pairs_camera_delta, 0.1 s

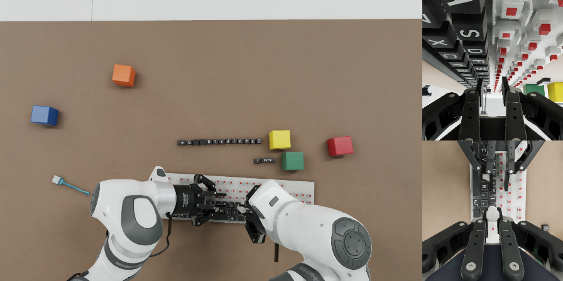R 85 175 737, -35 8 93, 6 -99 11, 15. L 28 167 815, 80 13 58, 5 -99 14, 28. Camera 867, 0 -11 -99

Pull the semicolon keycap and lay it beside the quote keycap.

R: grip=-15 | L: position x=-2 y=+12 z=-11 rotation rx=+1.3 ry=+1.7 rz=+0.3 grip=+1
